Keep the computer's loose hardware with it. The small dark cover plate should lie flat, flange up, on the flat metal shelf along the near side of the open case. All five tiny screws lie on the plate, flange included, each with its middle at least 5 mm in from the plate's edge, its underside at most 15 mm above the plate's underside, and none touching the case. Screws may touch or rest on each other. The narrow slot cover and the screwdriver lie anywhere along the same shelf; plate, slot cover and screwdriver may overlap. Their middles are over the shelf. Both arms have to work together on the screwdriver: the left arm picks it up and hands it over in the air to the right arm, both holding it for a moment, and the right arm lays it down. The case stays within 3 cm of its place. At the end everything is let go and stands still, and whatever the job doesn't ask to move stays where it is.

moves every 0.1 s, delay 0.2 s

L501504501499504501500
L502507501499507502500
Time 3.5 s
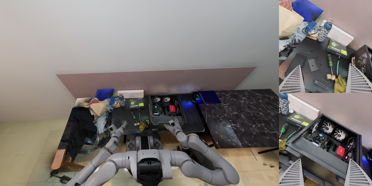C552 R572773376495567574586466537119e633735267 L445781373502562578585458531119e387713242

L505519501497516504483
L507528502495523506483e498497503
L507538502493530509475e493500519
L508536507494534509485
L507536507494534510476
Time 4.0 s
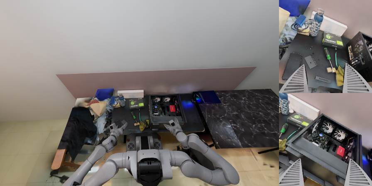C552 R572773376495567574586466537119e633735267 L448788374519566573593464509096e387709244

L507536506494533510486
L508533506495531510478
L507533506496530510487e500488562
L507527506498526508488e504490553
L504518511500522507500
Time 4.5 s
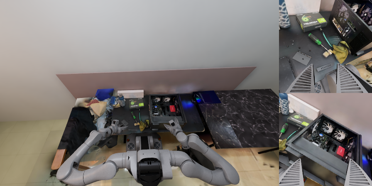C552 R572773376495567574586466537119e633735267 L454809376545578543586477454052e382704270

L505516509501520506495
L504515509502518506500
L503506520505519506500
L504502526506521506500e500523528
L505504526507524507495e501535527
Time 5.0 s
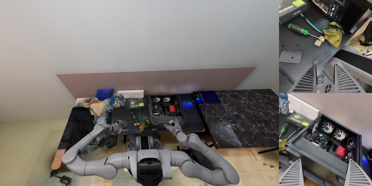C552 R572773376495567574586466537119e633735267 L456821373549583526570481431046e383706288

L508505527507525507495e503542527
L513506527507526506495e506542530
L514505528507525505500e509535531
L513506525507523505500
L511513518506523505500
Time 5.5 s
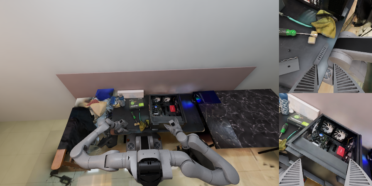C552 R572773376495567574586466537119e633735267 L457830376546588513544490411040e384719297

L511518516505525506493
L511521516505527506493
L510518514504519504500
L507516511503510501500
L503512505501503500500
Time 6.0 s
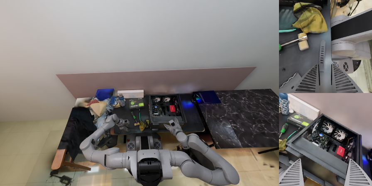C552 R572773376495567574586466537119e633735267 L461842382538592500501499400032e390730312

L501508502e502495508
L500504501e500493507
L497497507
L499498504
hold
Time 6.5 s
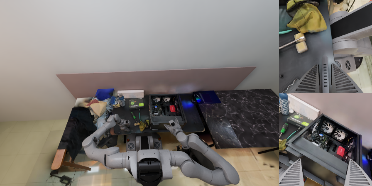C552 R572773376495567574586466537119e633735267 L461846383538593499498500400032e392731316

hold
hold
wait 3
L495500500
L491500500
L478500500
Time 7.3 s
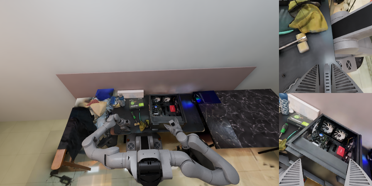C552 R572773376495567574586466537119e633735267 L461845383538592499498500400032e391730315

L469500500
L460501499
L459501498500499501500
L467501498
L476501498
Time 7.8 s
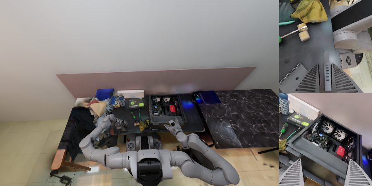C552 R572773376495567574586466537119e633735267 L447845383538592500499501400032e389726312

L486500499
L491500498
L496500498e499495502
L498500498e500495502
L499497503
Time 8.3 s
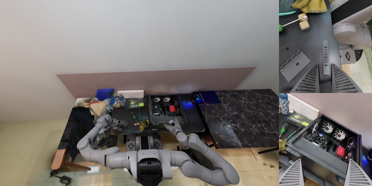C552 R572773376495567574586466537119e633735267 L440846382538593499499500400032e387724310

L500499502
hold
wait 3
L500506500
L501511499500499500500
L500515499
